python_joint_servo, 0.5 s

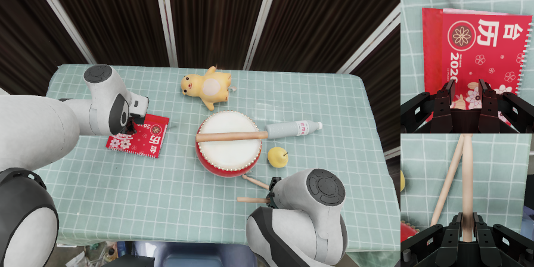R joints -2 -9 5 -167 2 158 44, 340 -231 97, 0 -1 -100, -100 -5 0, 15. L joints -1 27 3 -122 -3 149 52, 571 280 52, 0 0 -100, -100 3 0, 36. Camera 262 -3 827, 36 3 -93, 11 -99 1
right.servo_j([-0.027, -0.151, 0.092, -2.914, 0.028, 2.759, 0.770])
right.gripper.move(0.015)
left.servo_j([-0.010, 0.476, 0.060, -2.135, -0.061, 2.609, 0.910])
left.gripper.move(0.036)

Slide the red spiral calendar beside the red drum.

right.servo_j([-0.029, -0.144, 0.085, -2.902, 0.018, 2.753, 0.745])
right.gripper.move(0.000)
